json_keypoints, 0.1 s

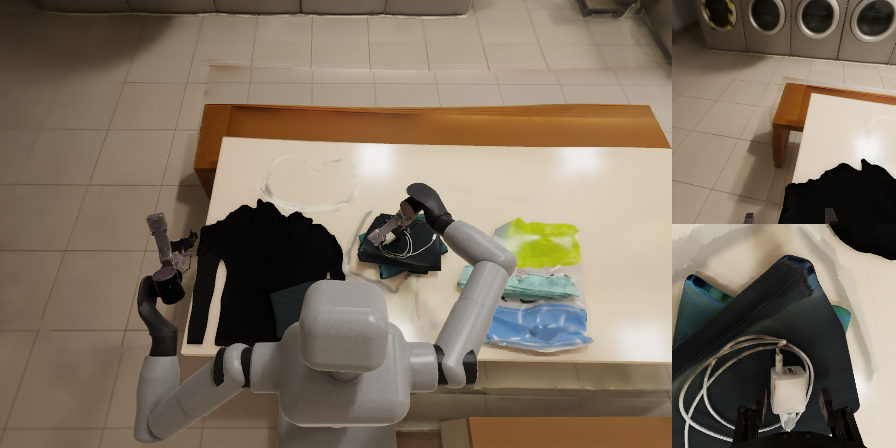R 523 -195 101, 9 18 -98, 78 60 18, 52. L 422 491 291, 82 21 -52, 25 -97 0, 71. Camera -139 27 1406, 47 -2 -88, -1 -100 1
{"right": {"points": [513.0, -216.3, 218.6, 495.1, -216.1, 94.6, 551.4, -173.1, 107.5]}, "left": {"points": [322.7, 465.0, 354.0, 433.1, 446.8, 291.2, 410.1, 534.5, 290.9]}}

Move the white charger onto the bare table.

{"right": {"points": [511.9, -215.2, 211.3, 493.7, -215.3, 87.3, 550.3, -172.0, 100.0]}, "left": {"points": [322.7, 464.7, 353.8, 433.0, 446.6, 290.9, 410.1, 534.3, 290.8]}}
